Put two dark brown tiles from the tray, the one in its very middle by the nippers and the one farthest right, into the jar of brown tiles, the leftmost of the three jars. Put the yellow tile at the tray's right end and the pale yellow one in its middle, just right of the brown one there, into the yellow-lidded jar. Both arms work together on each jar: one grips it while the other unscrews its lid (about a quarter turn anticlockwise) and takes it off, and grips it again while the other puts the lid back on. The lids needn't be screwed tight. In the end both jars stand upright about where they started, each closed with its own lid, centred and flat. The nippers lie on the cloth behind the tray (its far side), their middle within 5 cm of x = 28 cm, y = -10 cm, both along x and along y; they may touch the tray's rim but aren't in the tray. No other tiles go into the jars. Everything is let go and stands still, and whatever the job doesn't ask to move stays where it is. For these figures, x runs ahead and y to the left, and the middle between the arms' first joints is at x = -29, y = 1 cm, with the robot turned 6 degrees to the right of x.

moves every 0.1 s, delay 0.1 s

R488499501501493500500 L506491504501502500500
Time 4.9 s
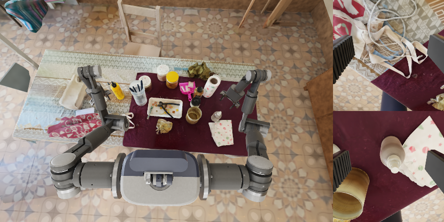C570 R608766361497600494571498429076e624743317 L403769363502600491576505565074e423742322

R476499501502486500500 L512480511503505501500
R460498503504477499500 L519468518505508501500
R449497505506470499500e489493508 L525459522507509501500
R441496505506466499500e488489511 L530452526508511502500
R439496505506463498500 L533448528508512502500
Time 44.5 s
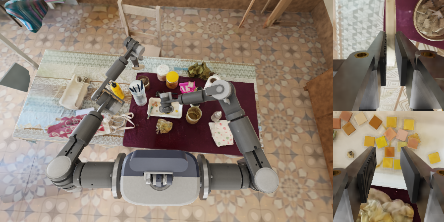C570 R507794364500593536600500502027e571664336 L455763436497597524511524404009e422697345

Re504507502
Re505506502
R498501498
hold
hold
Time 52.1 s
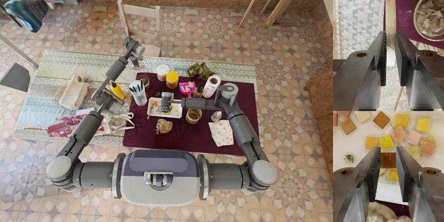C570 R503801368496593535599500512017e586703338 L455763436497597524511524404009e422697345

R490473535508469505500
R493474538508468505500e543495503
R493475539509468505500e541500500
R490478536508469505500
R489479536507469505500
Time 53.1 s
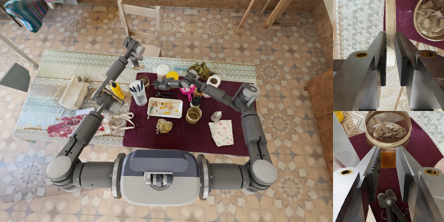C570 R480776408437567539551497586017e605708338 L455763436497597524511524404009e422697345

R464518523500500505500
R465524516e449524486
R469530512
R475524507
R481516503
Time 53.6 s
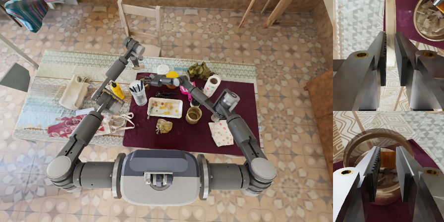C570 R464786421433562540550498587017e583720332 L455763436497597524511524404009e422697345

R490507501
R495501499
hold
hold
hold
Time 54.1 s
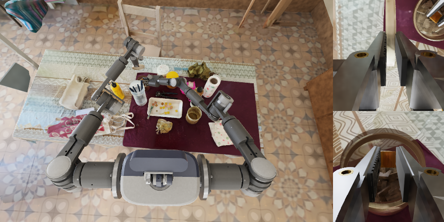C570 R461789421432562540550499586017e574720330 L455763436497597524511524404009e422697345

hold
R500500500500500500514
R500499500500500500511
R500500500500500500507
hold
hold
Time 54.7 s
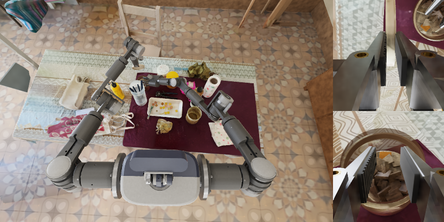C570 R461789421432562540551499586027e574720330 L455763436497597524511524404009e422697345

hold
R507491495
R515483491
R526476488
R535472487
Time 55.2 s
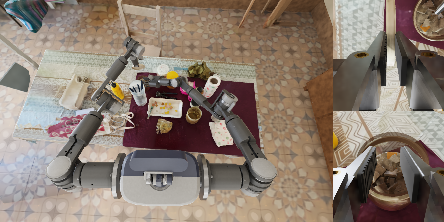C570 R463784417431561539551502586027e584721332 L455763436497597524511524404009e422697345

R538486487504496502500
R540502488505493505500
R534525490502494505500
R526538494502495505500e515547472
R509545498499499503500e490543475
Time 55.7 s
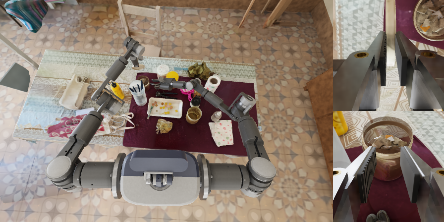C570 R480783411424554536541496591027e606726330 L455763436497597524511524404009e422697345

R494548502497501502500
R486534502
R485521502
R491509501
R496502499
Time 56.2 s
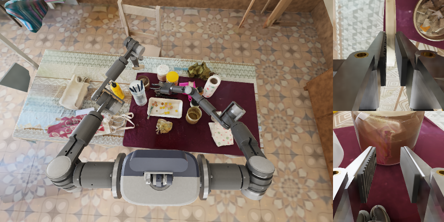C570 R478800412423553535541498591027e596739322 L455763436497597524511524404009e422697345

hold
hold
hold
R500500500500500500540 L507498498504495502500
R500500500500500500540 L514496496509490503500
R500500500500501500535 L526497492515486504500
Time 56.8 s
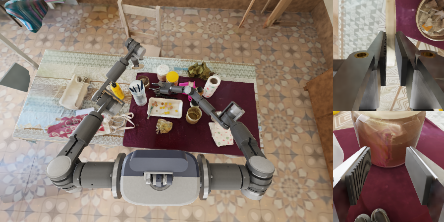C570 R477800412423553535541499591048e595739322 L455762436494596528518529406009e422701344

R500500500500500500516 L532497489519482506500
R493506504500500500506 L532505482523485509500
R486513508 L527512477526488511500e516545480
R482512506 L515528469528494513500e503559472
R482510506 L502536465529498517500
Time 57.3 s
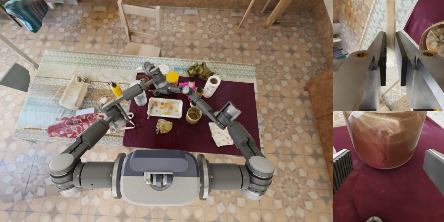C570 R474804415423553536541498591073e588739322 L467761429467572562535570438009e429723334

R485506505 L498542464524499516500
R487502503 L496537469521500515500e512565442
R493499502 L498532475514499509500e512545454
R498499500 L500527480507499506500
L500511491504499503500
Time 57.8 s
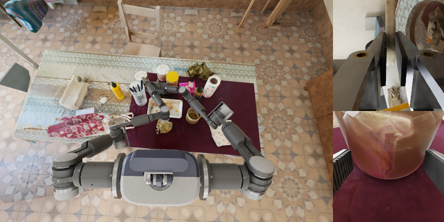C570 R469807416423553535541499591073e577736322 L464776415452531582516595474009e431751313

L500505497
hold
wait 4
R500500500500500499495 L503506499499501501500
R499500500500500499495 L506513498
R500500500500500500495 L503513499
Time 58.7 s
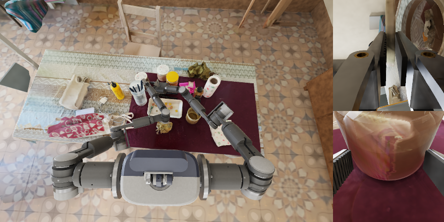C570 R469807416423554535542500591072e577736322 L465779414451528583514596476009e432753311

L501513499e509510483
L500510499e510511480
L500513496
L501507496
L503503495
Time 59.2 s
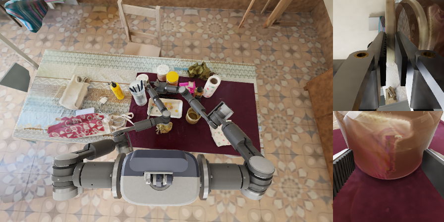C570 R469807416423554535542500591070e577736322 L466784413452528583513596476009e436756305

L503501495e508507486
L503500495e509507484
L500505496
L499502501
hold
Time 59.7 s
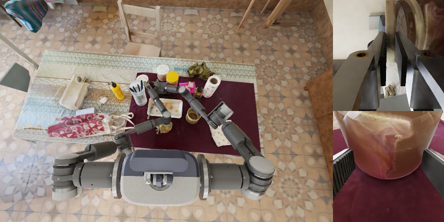C570 R469807416423554535542500591070e577736322 L466784412451527583514596476009e438758301

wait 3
L500500500500500500509
L500499501501500500509
L501499499501500500507
L502499496
L502499496
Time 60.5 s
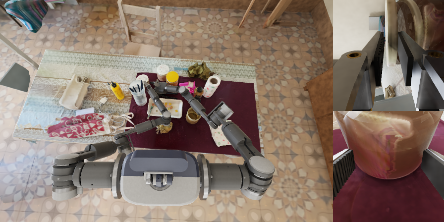C570 R469807416423554535542500591070e577736322 L467784412452527583513596476015e438758301

L503500496
L503500495
L503500495
L504499494
L505498493
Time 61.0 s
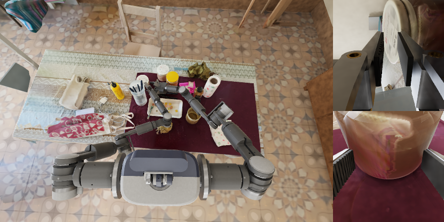C570 R469807416423554535542500591070e577736322 L468785409452528583514596476015e438758300

L506496491
L507493490
L506492492
L505492494
L503496497
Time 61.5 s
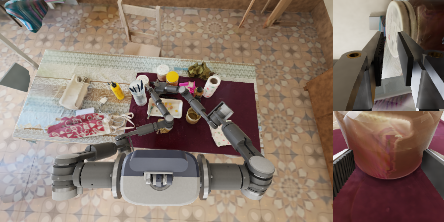C570 R469807416423554535542500591070e577736322 L471781405452527583514596476015e439758299

L501498499
hold
hold
hold
hold
R509493497500500500505 L499495507494501496540
